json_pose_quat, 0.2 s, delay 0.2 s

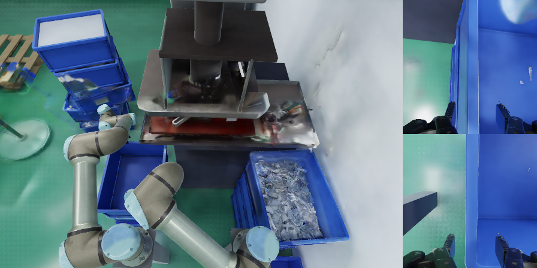R 232 286 -445, 4 -8 -100, 100 2 4, 51. L 723 508 -428, -16 -29 -94, -98 -2 17, 51. Camera -85 -12 935, 54 -2 -84, 1 -100 3
{"right": {"position": [0.232, 0.286, -0.445], "rotation": [0.041, 0.700, 0.713, -0.015], "gripper": 0.051}, "left": {"position": [0.723, 0.508, -0.428], "rotation": [0.162, 0.712, -0.682, 0.041], "gripper": 0.051}}

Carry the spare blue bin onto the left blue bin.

{"right": {"position": [0.233, 0.277, -0.428], "rotation": [0.042, 0.700, 0.713, -0.014]}, "left": {"position": [0.727, 0.513, -0.412], "rotation": [0.160, 0.712, -0.683, 0.041]}}
